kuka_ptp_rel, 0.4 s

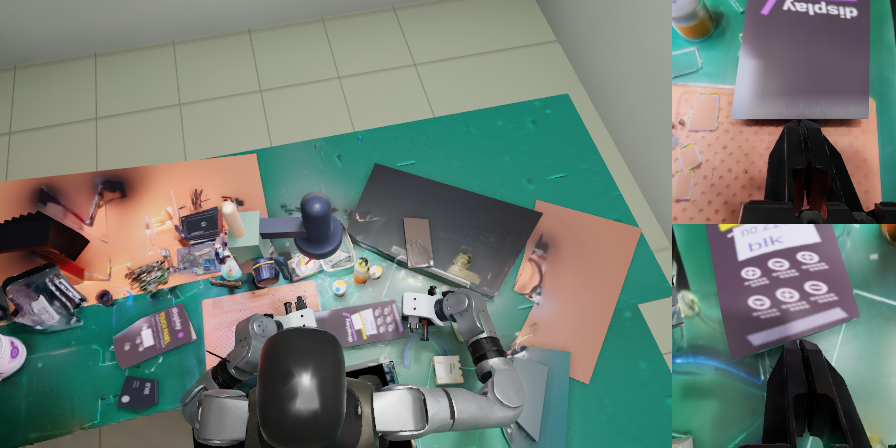R joints -7 -73 16 -1 22 0 67, 201 -203 32, 6 60 -80, 99 -11 -1, 0. L joints -17 28 -35 -43 27 70 -70, 175 11 22, 10 -62 -78, -98 -21 4, 0. Camera -19 -32 1066, 40 -2 -91, -3 -100 1

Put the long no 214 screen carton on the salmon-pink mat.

R: PTP_REL {A1 -10.35, A2 7.42, A3 9.55, A4 -17.89, A5 -2.40, A6 21.70, A7 -7.77}
L: PTP_REL {A1 15.04, A2 9.03, A3 25.84, A4 4.53, A5 -12.21, A6 -21.52, A7 -6.57}
